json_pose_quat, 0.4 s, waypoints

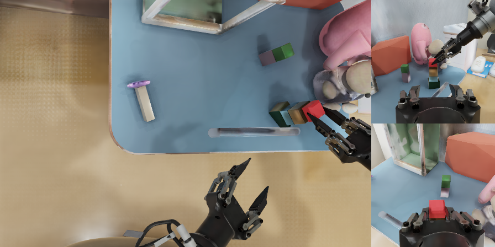R 547 -248 123, 58 49 -64, 65 -76 0, 31. L 401 -95 161, 66 -66 -34, -71 -71 0, 61. Camera 402 280 716, 11 -38 -92, 14 -91 39
{"right": {"position": [0.547, -0.248, 0.123], "rotation": [0.144, -0.851, -0.314, -0.396], "gripper": 0.031}, "left": {"position": [0.401, -0.095, 0.161], "rotation": [0.218, 0.756, -0.315, 0.530], "gripper": 0.061}}

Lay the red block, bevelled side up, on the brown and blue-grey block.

{"right": {"position": [0.547, -0.246, 0.123], "rotation": [0.147, -0.852, -0.308, -0.398], "gripper": 0.020}, "left": {"rotation": [0.219, 0.756, -0.316, 0.531], "gripper": 0.062}}
